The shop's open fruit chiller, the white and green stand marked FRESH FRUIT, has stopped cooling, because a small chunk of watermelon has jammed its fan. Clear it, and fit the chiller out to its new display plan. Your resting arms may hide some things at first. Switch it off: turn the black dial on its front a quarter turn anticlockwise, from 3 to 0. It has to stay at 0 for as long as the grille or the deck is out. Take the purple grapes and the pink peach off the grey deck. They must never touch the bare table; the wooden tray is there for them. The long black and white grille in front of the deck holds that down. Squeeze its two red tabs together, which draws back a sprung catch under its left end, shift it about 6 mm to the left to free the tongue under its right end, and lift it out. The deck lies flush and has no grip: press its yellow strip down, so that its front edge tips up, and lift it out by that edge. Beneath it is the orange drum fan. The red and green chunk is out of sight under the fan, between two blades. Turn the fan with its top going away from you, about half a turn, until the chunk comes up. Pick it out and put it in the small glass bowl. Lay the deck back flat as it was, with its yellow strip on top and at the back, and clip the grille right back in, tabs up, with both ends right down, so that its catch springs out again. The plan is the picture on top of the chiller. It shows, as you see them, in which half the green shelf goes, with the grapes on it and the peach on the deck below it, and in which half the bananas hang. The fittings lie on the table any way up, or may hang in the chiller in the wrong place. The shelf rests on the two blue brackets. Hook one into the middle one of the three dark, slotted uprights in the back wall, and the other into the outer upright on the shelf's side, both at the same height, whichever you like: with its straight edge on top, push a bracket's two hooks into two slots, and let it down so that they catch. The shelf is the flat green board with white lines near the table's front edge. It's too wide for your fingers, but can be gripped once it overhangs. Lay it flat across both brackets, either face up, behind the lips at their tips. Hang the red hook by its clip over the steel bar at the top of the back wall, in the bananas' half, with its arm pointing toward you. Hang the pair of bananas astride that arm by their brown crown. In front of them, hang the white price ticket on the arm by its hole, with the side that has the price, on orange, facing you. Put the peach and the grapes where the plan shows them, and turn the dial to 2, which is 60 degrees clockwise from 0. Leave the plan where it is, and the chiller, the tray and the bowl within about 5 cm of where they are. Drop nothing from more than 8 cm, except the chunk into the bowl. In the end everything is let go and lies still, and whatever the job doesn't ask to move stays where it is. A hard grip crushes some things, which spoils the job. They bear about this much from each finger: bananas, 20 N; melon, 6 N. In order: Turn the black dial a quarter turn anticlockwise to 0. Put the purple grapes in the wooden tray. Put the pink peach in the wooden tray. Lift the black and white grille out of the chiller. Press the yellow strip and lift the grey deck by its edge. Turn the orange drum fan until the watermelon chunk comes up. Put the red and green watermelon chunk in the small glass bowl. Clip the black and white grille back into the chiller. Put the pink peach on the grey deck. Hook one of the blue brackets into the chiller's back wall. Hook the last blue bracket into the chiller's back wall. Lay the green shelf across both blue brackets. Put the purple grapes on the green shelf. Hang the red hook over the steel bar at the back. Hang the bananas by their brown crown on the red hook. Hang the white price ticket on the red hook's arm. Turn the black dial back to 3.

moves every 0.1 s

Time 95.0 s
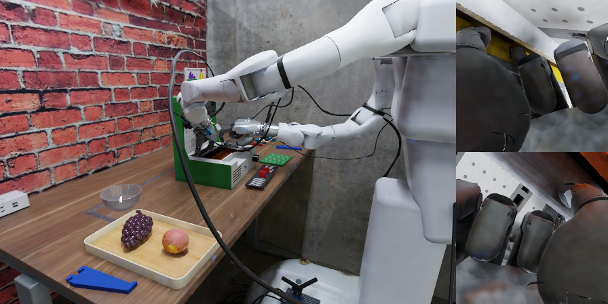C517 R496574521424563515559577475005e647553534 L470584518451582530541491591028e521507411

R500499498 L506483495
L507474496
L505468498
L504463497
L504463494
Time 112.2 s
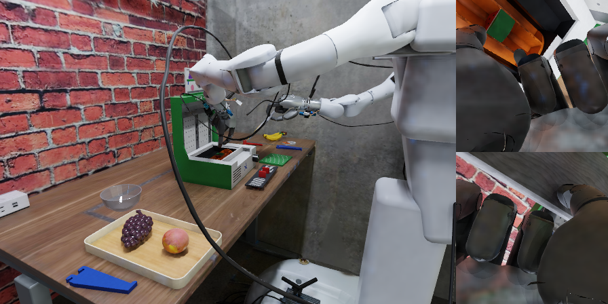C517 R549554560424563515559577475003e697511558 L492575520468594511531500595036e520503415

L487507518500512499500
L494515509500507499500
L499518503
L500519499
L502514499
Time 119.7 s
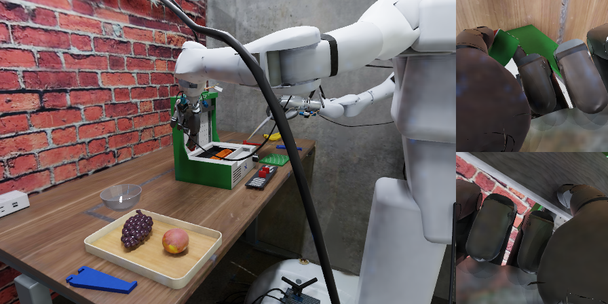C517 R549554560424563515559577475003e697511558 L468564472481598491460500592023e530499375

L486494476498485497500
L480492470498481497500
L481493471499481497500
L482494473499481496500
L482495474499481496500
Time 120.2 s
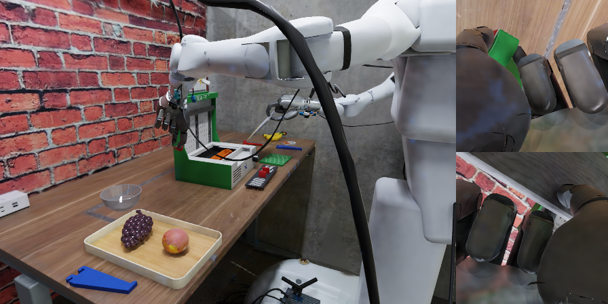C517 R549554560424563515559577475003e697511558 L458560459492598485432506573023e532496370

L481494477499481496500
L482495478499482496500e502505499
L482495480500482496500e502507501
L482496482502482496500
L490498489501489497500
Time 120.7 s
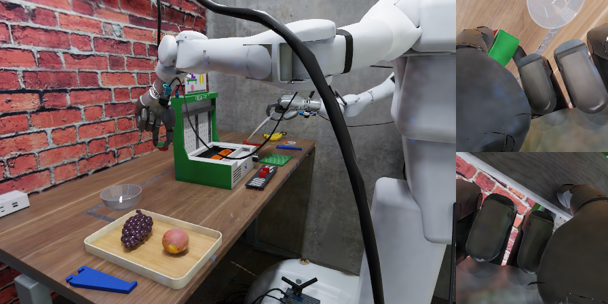C517 R549554560424563515559577475003e697511558 L449557449504599484414511549023e533497369

L491499490501490497500
L491498491501489497500
L489497490501488498500
L493497495501493498500
L495498496501495498500
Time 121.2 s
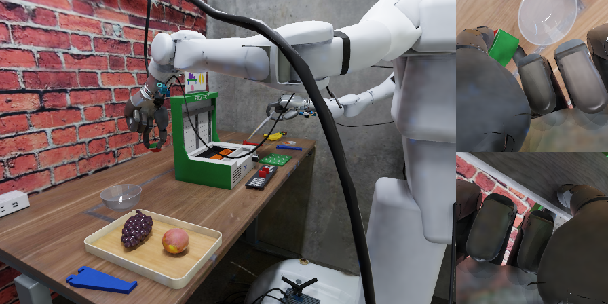C517 R549554560424563515559577475003e697511558 L446557445510598486408515535023e532498370

L494498496501494498500e499507504
L494498495501494498500e499507504
L495499496501494498500
L495500494501494498500
L495499495501494499500
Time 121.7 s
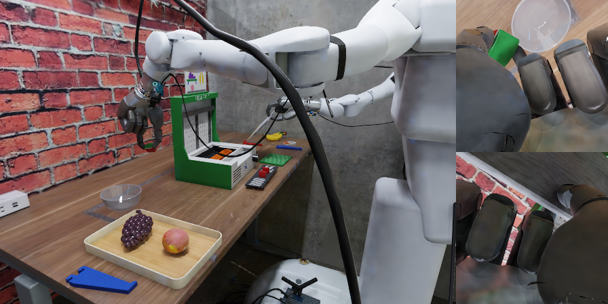C517 R549554560424563515559577475003e697511558 L443556443515598488405517526023e532499372

L496498497501496499500
hold
hold
hold
hold
L490511501501499502500
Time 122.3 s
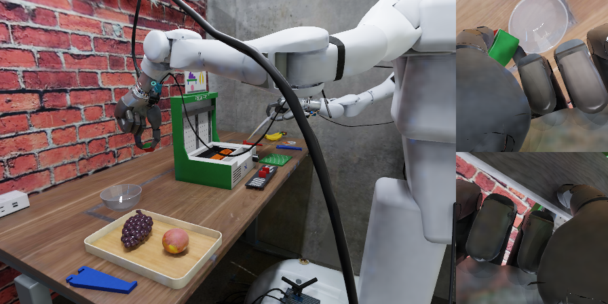C517 R549554560424563515559577475003e697511558 L441556443515598490404517523023e531500373

L479521501502499504500
L476530501503499503500
L485524500502499501500
L484523500502498502500
L478524501503498504500
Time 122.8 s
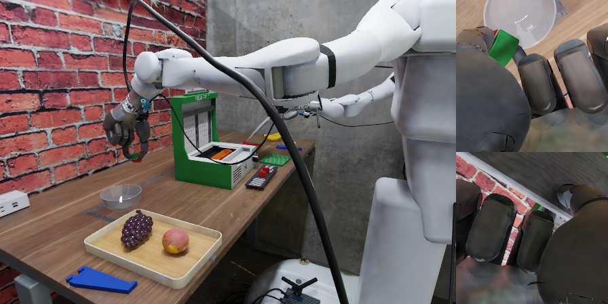C517 R549554560424563515559577475003e697511558 L430566444508600495403509522023e530504377

L477530500503498504500
L484524500
L485524500502499502500
L480525502503499504500
L479530500503498503500
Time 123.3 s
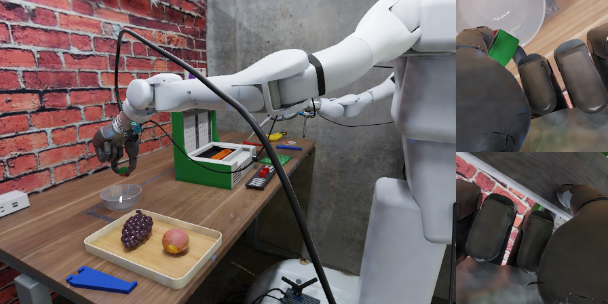C517 R549554560424563515559577475003e697511558 L420578444501600500402501520023e528508384

L487522500
L493519500
L495519500
L498521500
L500513500
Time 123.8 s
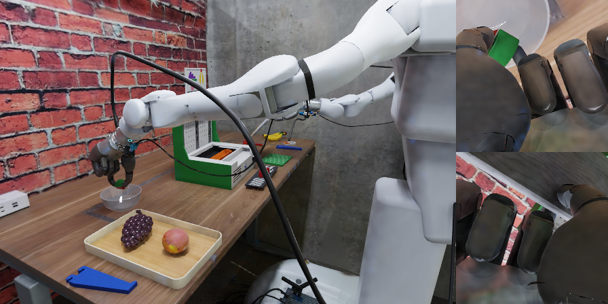C517 R549554560424563515559577475003e697511558 L417588444501600501402501519023e526511391

L500510500
L499510500
L500511499
L500509499
L500508500
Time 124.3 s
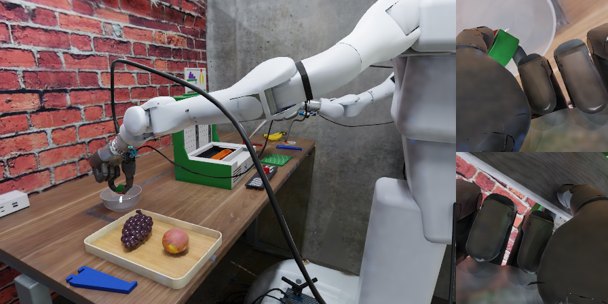C517 R549554560424563515559577475003e697511558 L417592444501600501402501519023e526511394

L500508500
L501509500
L500507499
L500504499
hold
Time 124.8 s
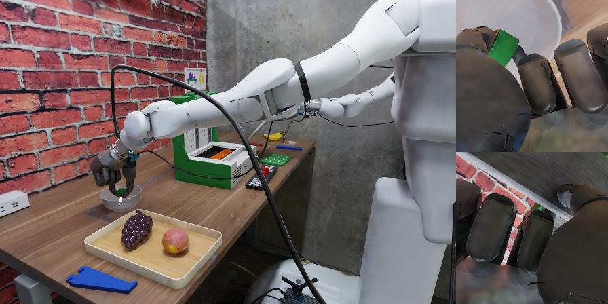C517 R549554560424563515559577475003e697511558 L417595444501600501402501519023e526512395

hold
hold
L500500500500500501522
L500500500500500501522
L501501499500500500512
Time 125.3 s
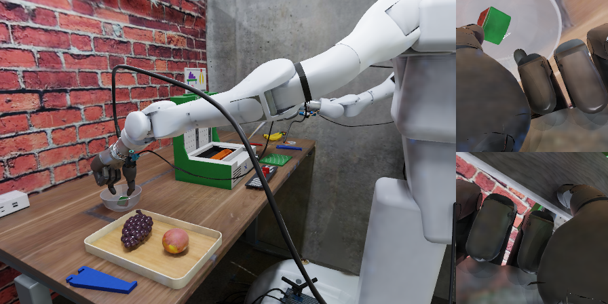C517 R549554560424563515559577475003e697511558 L417595445500600501402500520040e526512395

hold
hold
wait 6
R493500486500501502500 L500491500
R486501473500501504500 L500481500
R481500462499500505500 L499475501
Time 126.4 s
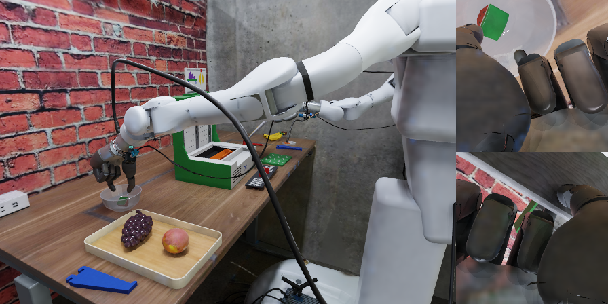C517 R546555554423561517557579475003e694516557 L417591444501600501402501519041e526511392

R485499474499500504500 L499482501
R485498473498500504500 L503483503
R484499471499501504500 L507480504500501499500
R482501465499501505500 L507475506
R486501475499501503500 L504481504
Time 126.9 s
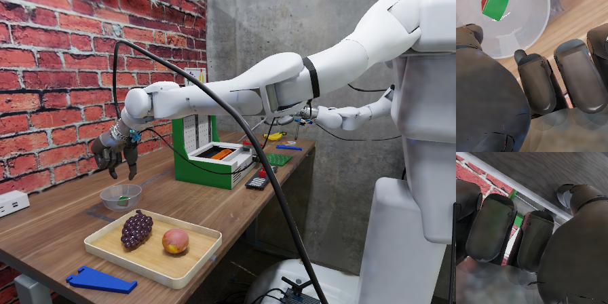C517 R539555541419556517551582473003e689530550 L419582445502600501402502520041e527509387

R486501475499500503500 L512485509502502499500
R484500472500501504500 L522486514503503497500
R482502466499501505500 L526483517502503496500
R486501475499501504500 L518487512501502498500
R486501475499500503500 L518487512502502498500
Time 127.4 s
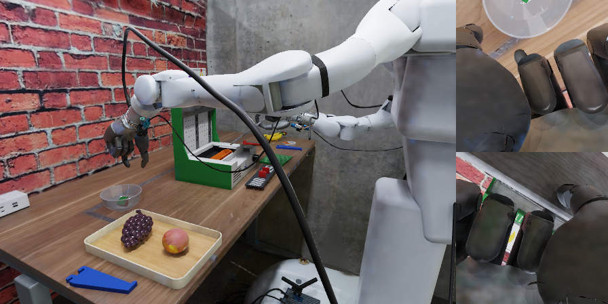C517 R531556527416551518545585472003e681544538 L428574452507600505403505523041e530509381

R484500471499501503500 L523486514502503497500
R482501465499501504500 L526483517502503497500
R487501475499500503500 L518488512501502498500
R483503481500500503500 L519488512501502497500
R476503484501501503500 L524485515502503496500
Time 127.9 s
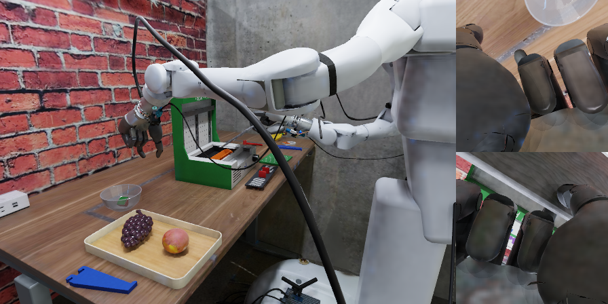C517 R523557515414546519540587471003e673551528 L440567459513599507404511527041e531508378

R472504481500500504500 L527481519503503497500
R481501487 L517488511502502498500
R482503498 L518488511502502498500
R478504506501500500500 L523485514502503497500
R474504509 L527481519502504496500
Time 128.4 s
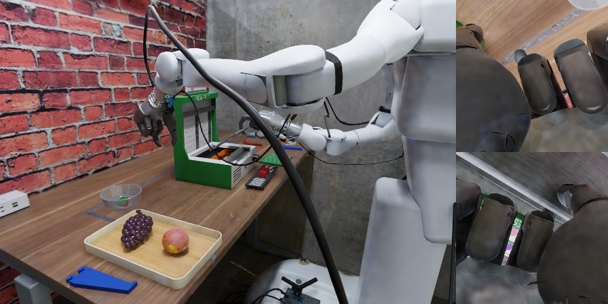C517 R513560513412544519538588471003e662555523 L451560466520598510407515532041e532507375

R482501507501500500500 L517488512502502498500
R483501508 L516487513502502498500
R479504510501499500500 L522485514502502497500
R475504513 L527481519502503497500
R483500510 L517486513502502498500
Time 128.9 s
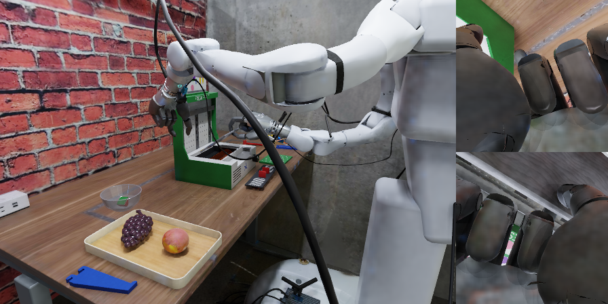C517 R504562517413545519539588472003e655556524 L461553472525596512409519536041e533506374

R492498504 L518487513502502498500
R498498500 L522484515502502497500
L528481519502503497500
L517486514502502499500
L517485515502503499500
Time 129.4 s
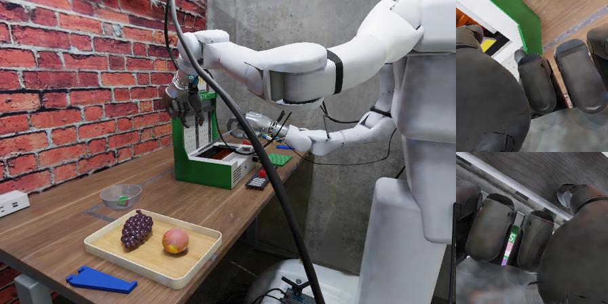C517 R502562518412544519539588472003e653556525 L471547478530594514411522539041e532506375

L522483516502503497500
L526480519503503497500
L517485514503502498500
L514488512502502498500
L513489511
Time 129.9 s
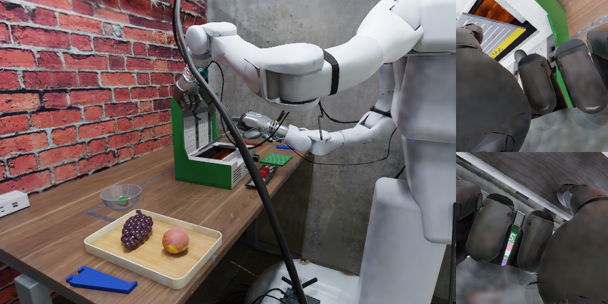C517 R502562518412544519538588472003e653556525 L482540485536592516414526543041e531506376

L513488511502502499500
L511491509
L508493507
L507493506501501499500
L506494505
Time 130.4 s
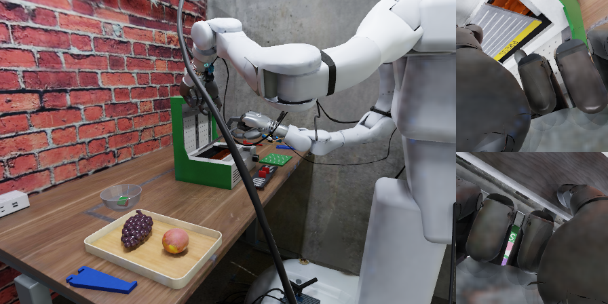C517 R502562518412544519538588472003e653556525 L487537488538591516415527545041e531506378

L505495505
L505494505501501500500
L505494505
L504496504
L502497503
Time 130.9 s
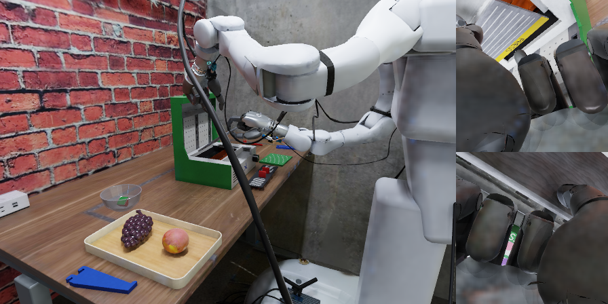C517 R502562518412544519538588472003e653556525 L489536489538591517416527546041e530506378

L500498502
hold
hold
hold
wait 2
R496508503502499499500
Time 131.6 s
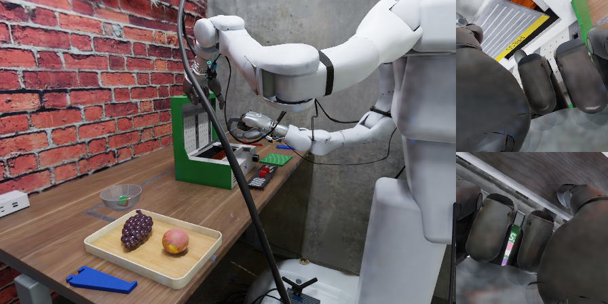C517 R502562517412544519538588473003e653556525 L489535490538591517416527546041e530506379

R492515506503498499500
R491520509503498498500
R491520511503499498500
R491516510
R490513508
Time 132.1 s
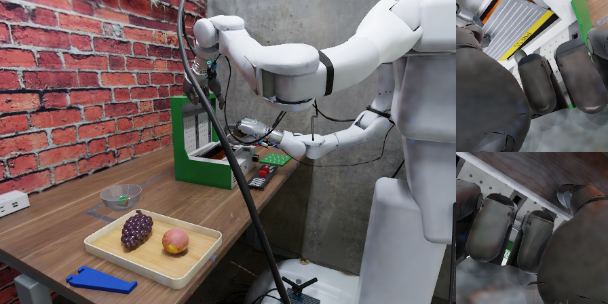C517 R498569520412545518541589478003e649556526 L489535490538591517416527546041e530506379

R491508502
R493506499
R495503495
R496502492
R498505494497502501500
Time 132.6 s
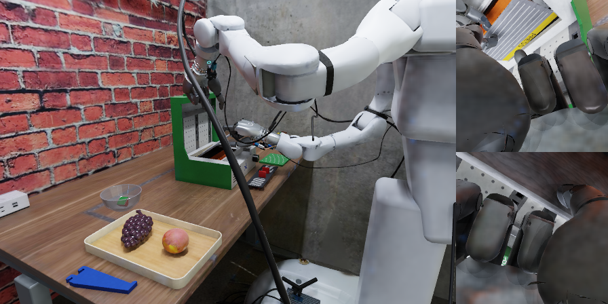C517 R495571520413545519540589477003e646556525 L489535490538591517416527546041e530506379

R500509497494503502500
R502510500494502501500
R502510502496502500500
R503509503498501498520
R503508503499500496520
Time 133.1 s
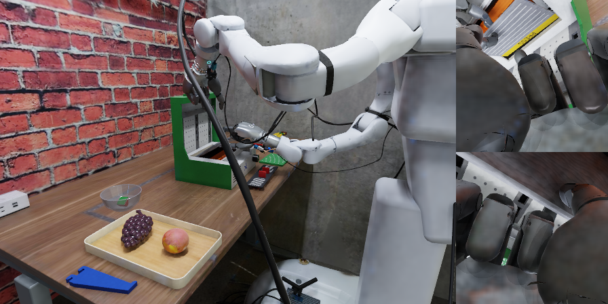C517 R495572520412543520536588470006e644557520 L489535490538591517416527546041e530506379

R502508504500497489527
R501506505501496483518
R500503505501495483518
R499500504501495486511
R503500503501498492505
